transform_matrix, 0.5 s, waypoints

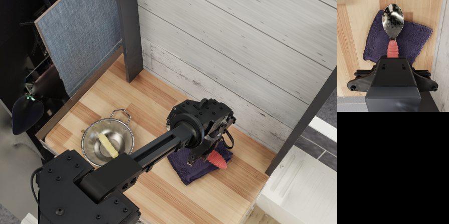R 357 -31 46, -1 1 -100, 100 -4 -1, 21. Camera 99 -137 762, 35 26 -90, 60 -80 0
matrix: 0.044 0.999 -0.005 0.357 0.999 -0.044 0.009 -0.031 0.008 -0.006 -1.000 0.046; gripper: 0.021

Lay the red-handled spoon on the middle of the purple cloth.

matrix: -0.006 1.000 -0.018 0.360 1.000 0.006 0.005 -0.030 0.005 -0.018 -1.000 0.029; gripper: 0.000
